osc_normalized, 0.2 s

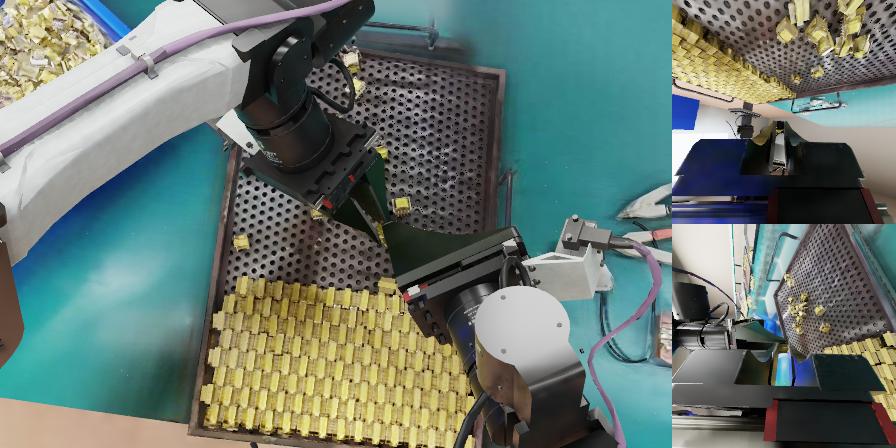R 346 8 114, 77 49 -40, -17 -45 -88, 15. L 353 40 107, -17 -44 -88, 94 -34 -1, 12. Camera 154 8 751, 28 9 -96, 31 -95 0

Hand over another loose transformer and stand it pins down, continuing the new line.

[0.004, -0.005, 0.001, -0.001, 0.000, -0.001, 1.00, 0.000, 0.000, 0.000, -0.001, 0.004, 0.004, 0.22]
